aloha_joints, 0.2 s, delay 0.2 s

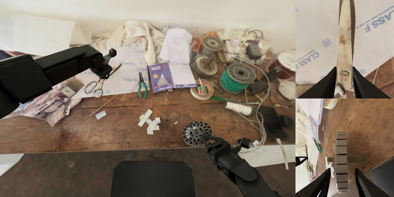R joints 37 15 4 -118 -79 -21 19, 331 -193 72, 75 32 -58, -44 -41 -80, 41. L joints 54 -34 -76 64 56 -3 -61, 649 251 79, 22 2 -97, -60 -79 -15, 27. Torso joints 11. Base. Camera 218 27 600, 49 1 -87, 1 -100 -1
[0.941, -0.596, -1.327, 1.125, 0.969, -0.055, -1.060, 0.27, 0.643, 0.264, 0.063, -2.063, -1.386, -0.373, 0.325, 0.41, 0.011, 0.000, 0.000, 0.000]

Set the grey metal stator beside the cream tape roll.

[0.939, -0.557, -1.331, 1.025, 0.966, -0.098, -0.993, 0.22, 0.643, 0.264, 0.063, -2.063, -1.386, -0.371, 0.325, 0.23, 0.011, 0.000, 0.000, 0.000]
